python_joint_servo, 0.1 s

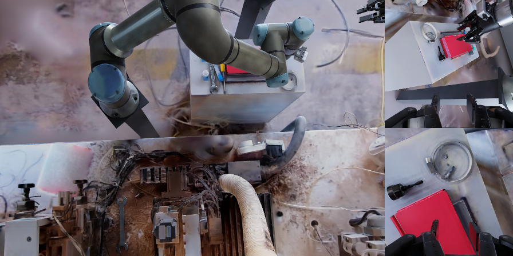R joints -215 -45 92 -132 -93 -150, 262 210 285, -2 -12 -99, 44 -89 10, 47. L joints 113 -59 100 -84 -113 -88, 356 559 418, -49 -62 -61, -63 -24 74, 42. Camera 428 -374 1658, -13 11 -99, 65 76 0
right.servo_j([-3.747, -0.778, 1.612, -2.300, -1.616, -2.624])
right.gripper.move(0.047)
left.servo_j([1.965, -1.021, 1.745, -1.466, -1.965, -1.539])
left.gripper.move(0.042)

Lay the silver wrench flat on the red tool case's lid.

right.servo_j([-3.859, -0.929, 1.894, -2.452, -1.572, -2.446])
